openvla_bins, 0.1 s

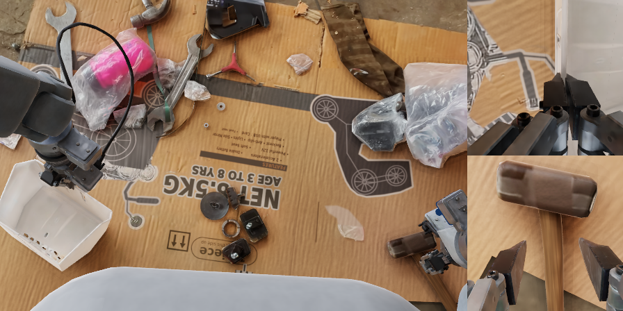R 387 201 1128, -2 28 96, 87 -47 16, 46. L -314 60 1129, -9 45 89, -53 74 -42, 2. Camera 1211, 0 -27 -96

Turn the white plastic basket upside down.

128 128 128 128 128 128 119 129 126 119 128 128 128 0
